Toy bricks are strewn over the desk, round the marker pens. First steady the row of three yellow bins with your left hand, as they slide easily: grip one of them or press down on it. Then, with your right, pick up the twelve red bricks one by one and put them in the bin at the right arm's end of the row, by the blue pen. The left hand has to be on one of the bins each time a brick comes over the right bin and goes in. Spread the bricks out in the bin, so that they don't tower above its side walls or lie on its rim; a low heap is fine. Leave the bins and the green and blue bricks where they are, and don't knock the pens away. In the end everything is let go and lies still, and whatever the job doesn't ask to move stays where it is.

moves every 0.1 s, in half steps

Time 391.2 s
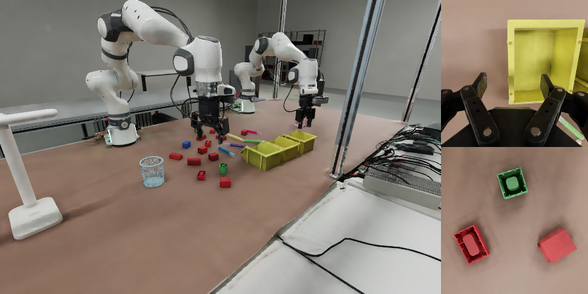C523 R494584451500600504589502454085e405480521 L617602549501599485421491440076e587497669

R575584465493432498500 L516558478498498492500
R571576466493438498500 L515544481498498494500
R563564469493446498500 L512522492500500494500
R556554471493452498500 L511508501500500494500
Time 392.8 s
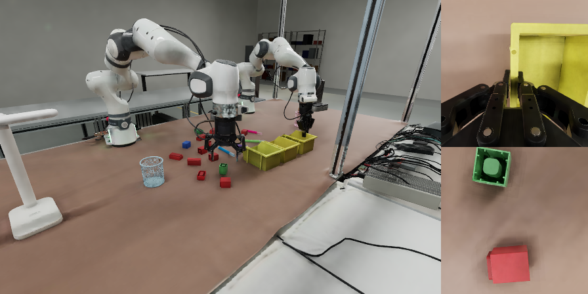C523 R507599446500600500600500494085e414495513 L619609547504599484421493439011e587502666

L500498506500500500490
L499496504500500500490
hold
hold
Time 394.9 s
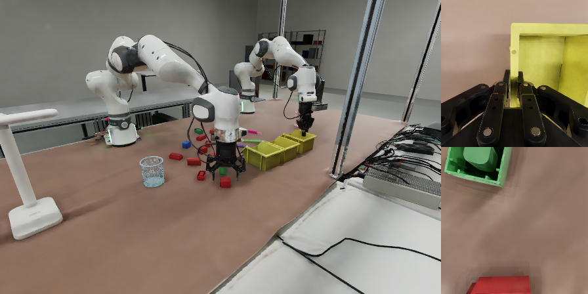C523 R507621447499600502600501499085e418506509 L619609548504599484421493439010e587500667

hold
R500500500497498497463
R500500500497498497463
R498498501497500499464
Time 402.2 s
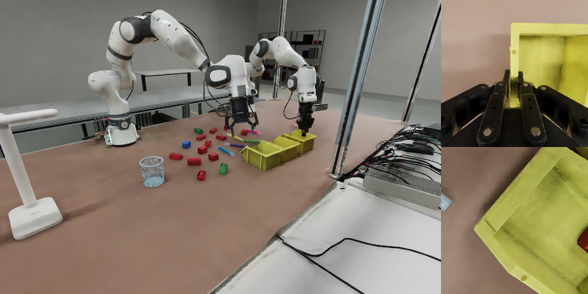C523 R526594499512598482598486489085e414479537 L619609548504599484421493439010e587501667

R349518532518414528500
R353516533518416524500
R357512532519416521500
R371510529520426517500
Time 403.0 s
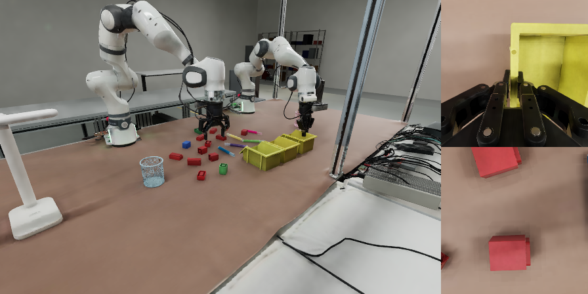C523 R495598503499600496586503552085e400469536 L619609548504599484421493439010e587501667

R491498518508496499500
R494498515508498498500
R495498512508500498500
R494498508508500498500
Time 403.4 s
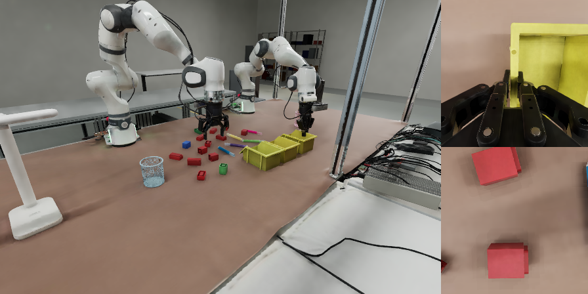C523 R495599504499600499585501553085e399469537 L619609548504599484421493439010e587501667

R497496503
R497498499
hold
hold
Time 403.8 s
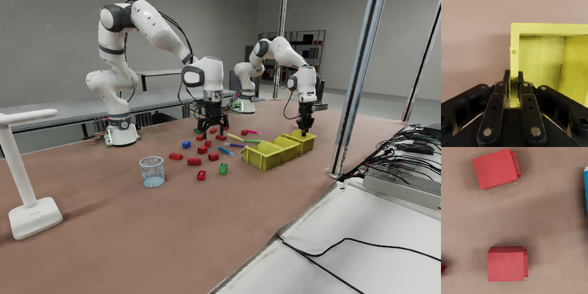C523 R494598505500600500585500553085e399468537 L619609548504599484421493439010e587501667

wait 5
R509530501
R513558502
R516590503
R518614503
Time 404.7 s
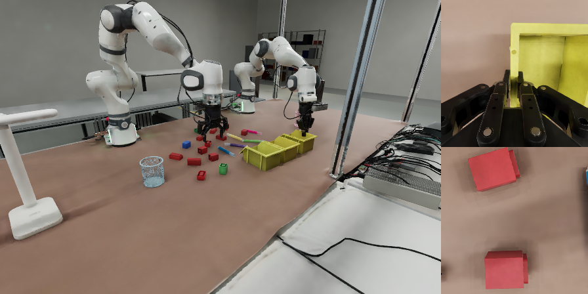C523 R494603505501600501585499553085e401470535 L619609548504599484421493439010e587501667

R516616499
R513608496
R508582498494504502500
R502558499494504502500
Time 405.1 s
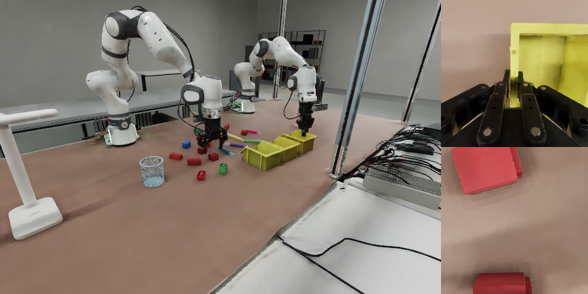C523 R494617506501600503585498553085e406475531 L619609548504599484421493439010e587501667

R504532499494504502500
R506518498494502502500
R507510496494502502500
R507510496492502502500
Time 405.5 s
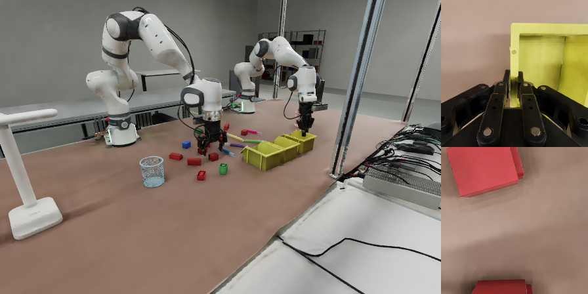C523 R493619506500600503585498553085e407476530 L619609548504599484421493439010e587501667

R507510496492502502464
R507510496494502502464
R508510498496502501464
R508508498498502501481
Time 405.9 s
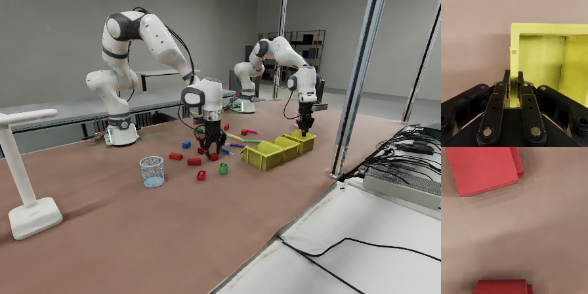C523 R493620506500600501585500553050e408477530 L619609548504599484421493439010e587501667

R507508496498502501490
R507504496499502498494
R506502498499502498488
R504500499500500500494
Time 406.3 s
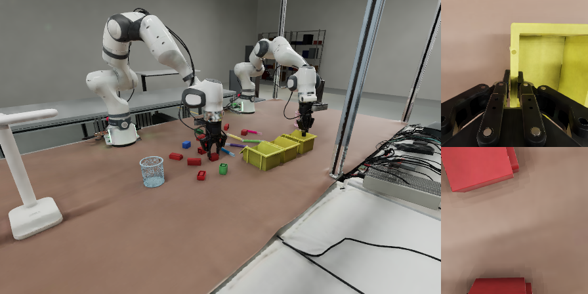C523 R494620506500600500585500552042e408477529 L619609548504599484421493439010e587501667

R500498500500500500460
R498498501500500500460
R498480501500500500460
R498460501
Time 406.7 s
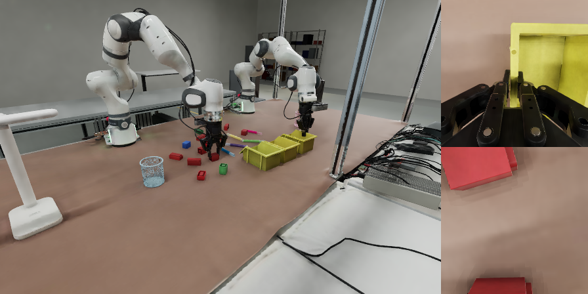C523 R495620505500600500585500552042e408477530 L619609548504599484421493439010e587501667

R504428499497508499490
R508398499497518499490
R525384498494542494490
R544382498491560490490
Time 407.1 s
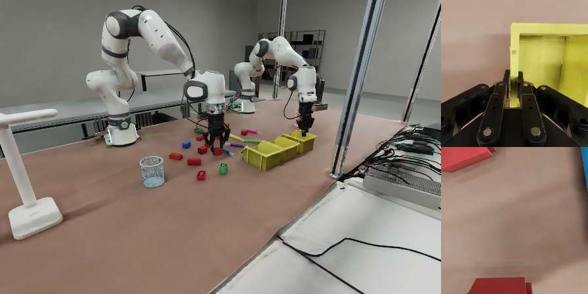C523 R500610503504600495591498542042e406474532 L619609548504599484421493439010e587501667

R563402499491572486490
R577422496493578485490
R586444487493580484490
R594456478494580481490
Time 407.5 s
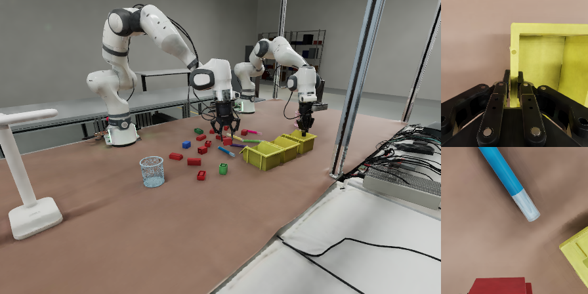C523 R512597502511599487599489503042e407473538 L619609548504599484421493439010e587501667

R600470472493578479490
R608482469494578477490
R613492467496578474490
R620496467497576472490
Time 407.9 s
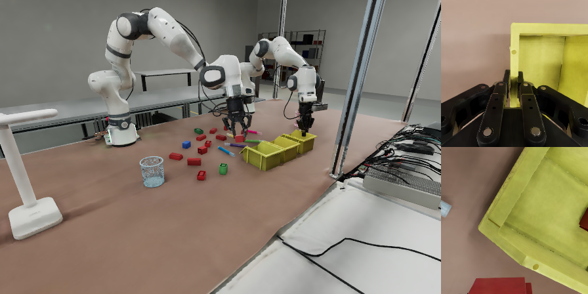C523 R527593498516596478590477464042e414477540 L619609548504599484421493439010e587501667

R622502467498574469490
R622504467498572467490
R612506468498564469490
R600508470499556471490
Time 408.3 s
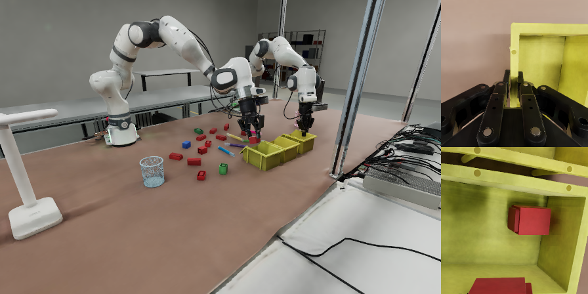C523 R543594495522593471566464435042e423486542 L619609548504599484421493439010e587501667

R568504476500536481490
R542500480501520489490
R520496485500508494490
R508492487
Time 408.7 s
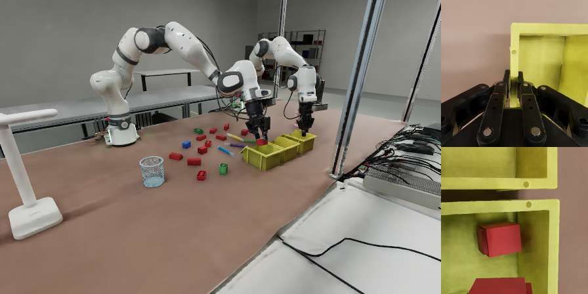C523 R550595493524592468556460428042e428491542 L619609548504599484421493439010e587501667

R501492491
R500492494
R501494496
R499496498
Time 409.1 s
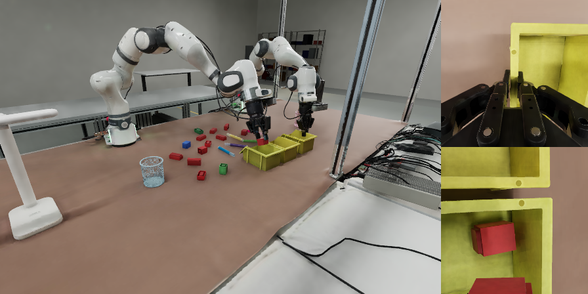C523 R550595492525591467555459428042e428491542 L619609548504599484421493439010e587501667

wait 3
R503524495
R506548487
R511578482
R517602475
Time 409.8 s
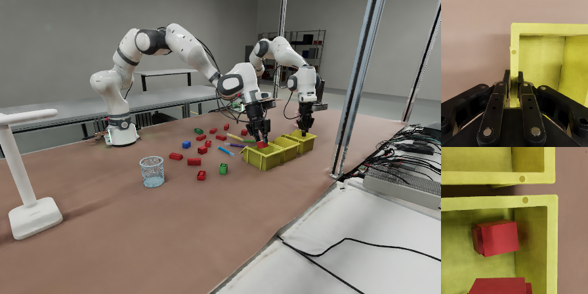C523 R550599491524591468555460427042e429494541 L619609548504599484421493439010e587501667

R519604473
R521598474
R520576477
R519558481
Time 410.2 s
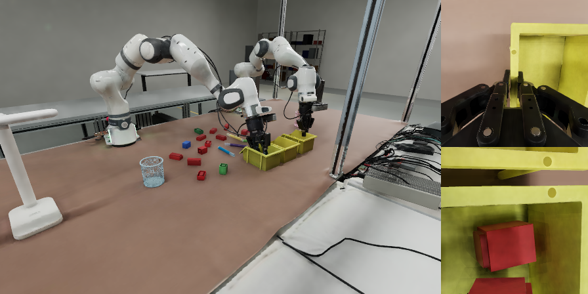C523 R551614488524592468555460427042e433502539 L619609548504599484421493439010e587501667

R517536486
R514520491
R505510496498500501514
R497504499498500501510
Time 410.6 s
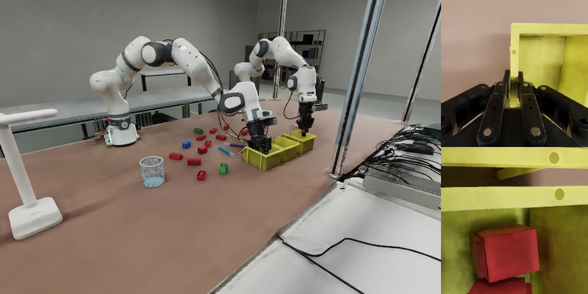C523 R552617488524592468555460427044e434505538 L619609548504599484421493439010e587501667

R492498501498500501510
R489492504498500501505
R486468509
R483444514
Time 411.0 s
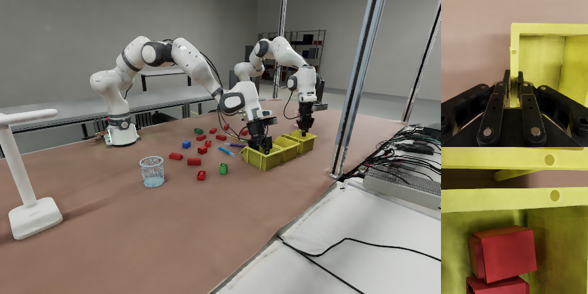C523 R552615487525591468555459427051e434504539 L619609548504599484421493439010e587501667

R478404522
R473374532
R431372554511524503500
R394380574526548502500
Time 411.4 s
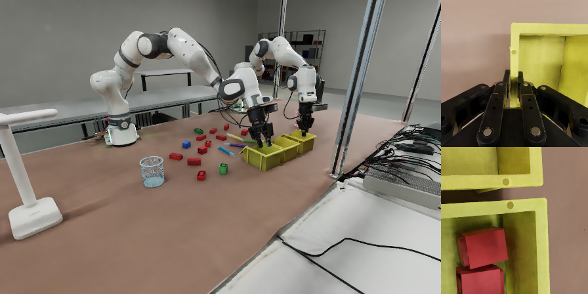C523 R552599490526591467549458424051e429495541 L619609548504599484421493439010e587501667

R350428589536566501533
R320468600542576499533
R302504602542580501532
R296520602541584503520
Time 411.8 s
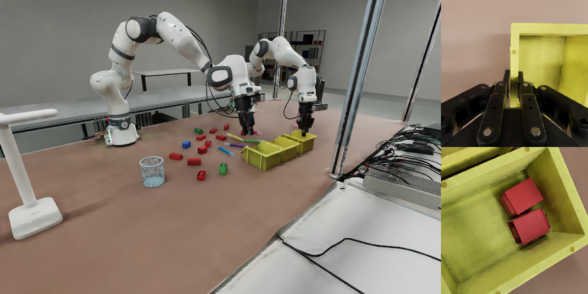C523 R532593501518595476515474405081e417479545 L619609548504599484421493439010e587501667

R297522602539584504507
R305518599537586503500
R310512595533584504500
R316508594531584505500
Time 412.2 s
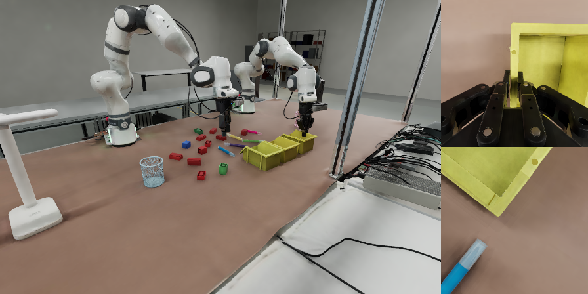C523 R507597513508599487472490404085e405469549 L619609548504599484421493439010e587501667

R330506587527576506500
R346504582523570507500
R367502570519560506500
R384500565517552507500
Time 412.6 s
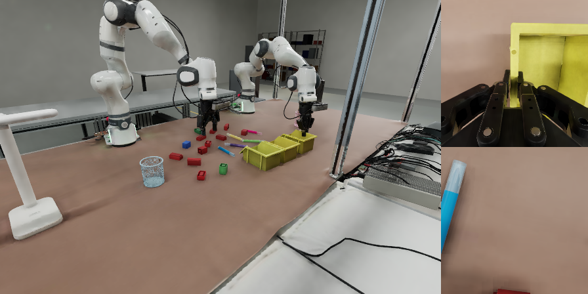C523 R487599522502600496441497419085e395463553 L619609548504599484421493439010e587501667

R421498547512534505500
R450494533509520503500
R472492524507510502500
R483492520506506500500
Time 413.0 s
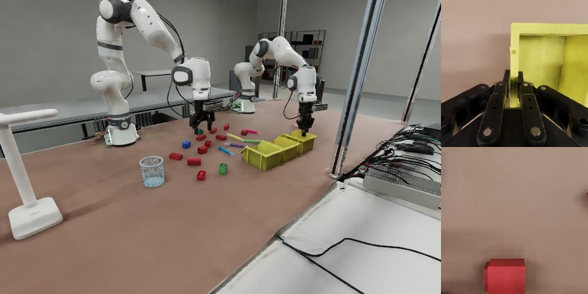C523 R480599525500600498432499426085e390461554 L619609548504599484421493439010e587501667

R485494519506502500500
R485494519
R486494515
R489492510
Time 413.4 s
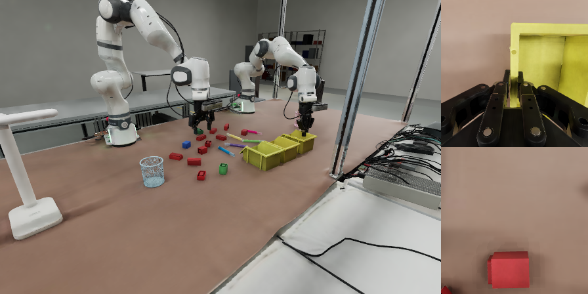C523 R479599527501600500431500428085e389460554 L619609548504599484421493439010e587501667

R491494505
R496496501
hold
hold
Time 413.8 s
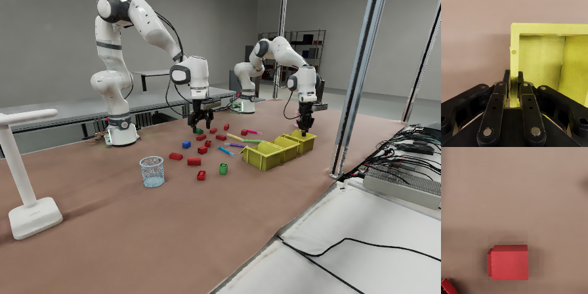C523 R478598527501600501432501427085e388460555 L619609548504599484421493439010e587501667

R501504497
R501504497
R502504499
R502504499
R502504499
R502504499
R502504499
R509532495499502503500
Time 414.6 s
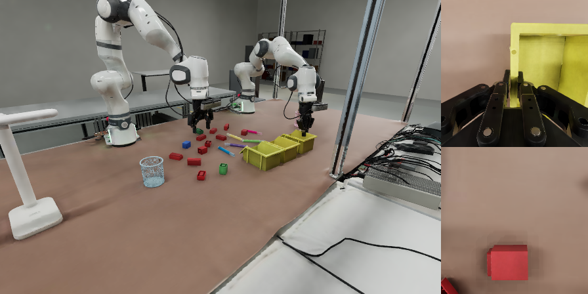C523 R478598527500600501432501427085e388460554 L619609548504599484421493439010e587501667

R516560491
R520590489
R527610487497504499500
R528608489
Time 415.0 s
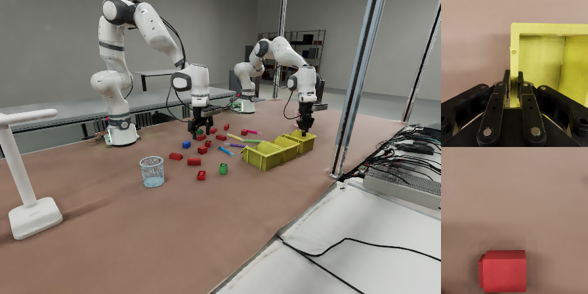C523 R478608527499600500432500427085e395463553 L619609548504599484421493439010e587501667

R526598489
R517572494
R508550499
R508526499
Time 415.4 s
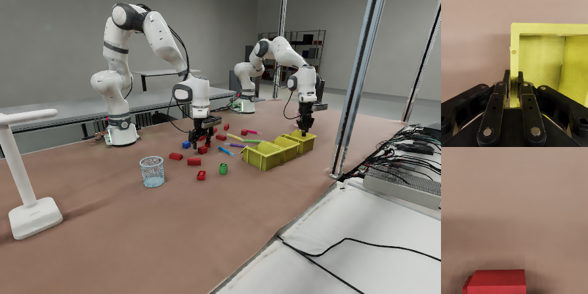C523 R477620526498600500432499427085e404467551 L619609548504599484421493439010e587501667

R511510501
R513502500
R513500500
R513500500501502496464
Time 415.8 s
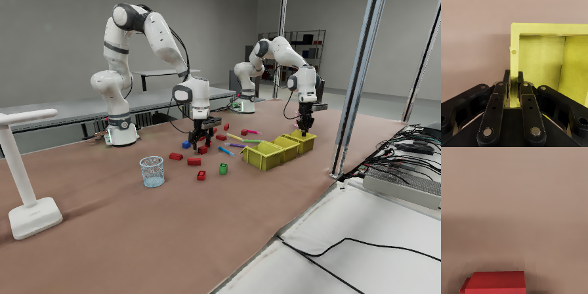C523 R477620526498600500431499427084e405468551 L619609548504599484421493439010e587501667

R511500501501502496464
R509500501501502496465
R506500500499502498481
R502502499499502498490
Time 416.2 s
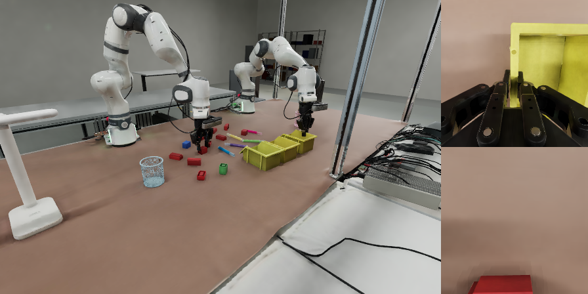C523 R479620526500600500431500428049e405468551 L619609548504599484421493439010e587501667

R499502498500502500494
R499502498500500500488
R498502501500500500493
R498502501500500500460
